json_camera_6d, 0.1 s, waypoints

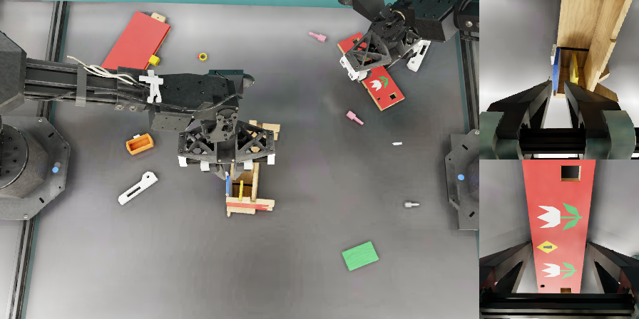R 272 -187 866, 2 25 97, 88 -46 10, 60. L -19 21 741, 2 48 88, 100 -2 0, 12. Camera 812, -1 -25 -97
{"right": {"position": [0.272, -0.187, 0.866], "rotation": [-0.469, -0.854, 0.226, 0.883, -0.459, 0.098], "gripper": 0.060}, "left": {"position": [-0.019, 0.021, 0.741], "rotation": [-0.019, -0.876, 0.482, 1.000, -0.024, -0.004], "gripper": 0.012}}

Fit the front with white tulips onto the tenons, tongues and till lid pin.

{"right": {"position": [0.271, -0.187, 0.868], "rotation": [-0.466, -0.856, 0.226, 0.885, -0.454, 0.103], "gripper": 0.060}, "left": {"position": [-0.018, 0.022, 0.741], "rotation": [-0.018, -0.870, 0.493, 1.000, -0.021, -0.001], "gripper": 0.013}}
